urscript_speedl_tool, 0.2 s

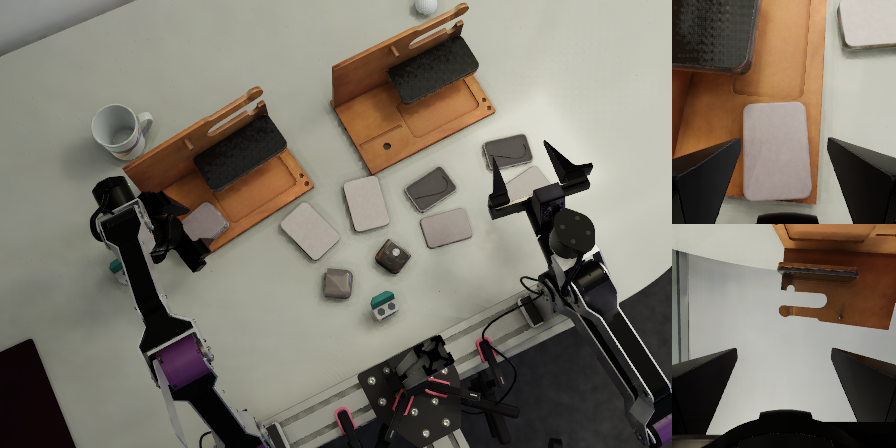R 308 1220 437, -28 14 95, -95 11 -29, 89. L -249 1335 343, 38 87 31, 64 0 -77, 69. Camera 1407, 0 97 25, 100 0 0

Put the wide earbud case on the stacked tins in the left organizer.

speedl(in_tool([0.000, 0.000, 0.000, 0.00, 0.00, 0.00]), a=5) # right
rq_move(0) # right
speedl(in_tool([-0.037, 0.096, -0.148, -0.39, -0.16, 0.92]), a=5) # left
rq_move(41) # left
